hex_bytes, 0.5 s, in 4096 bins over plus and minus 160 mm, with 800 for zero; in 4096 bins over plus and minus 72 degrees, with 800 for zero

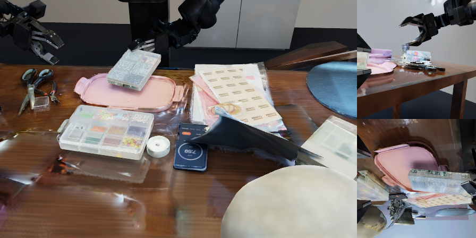R -348 489 883, 83 46 -32, 43 -89 -17, 60. L -146 560 1018, -80 8 -59, 1 99 11, 23. Camera 613, 0 64 77, 100 0 0

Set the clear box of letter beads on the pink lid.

8008008008008008006F97F788B809800800800FFF
